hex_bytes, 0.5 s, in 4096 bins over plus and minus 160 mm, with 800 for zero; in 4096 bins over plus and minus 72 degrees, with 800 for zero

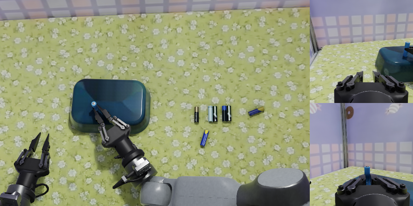R -167 1134 360, -59 4 81, 81 0 59, 13. L -313 1151 280, 14 34 93, 99 0 -15, 25. Camera 1223, 0 95 31, 100 0 0

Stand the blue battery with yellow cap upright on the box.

8008008008038027FDAA4800800800800800800B90
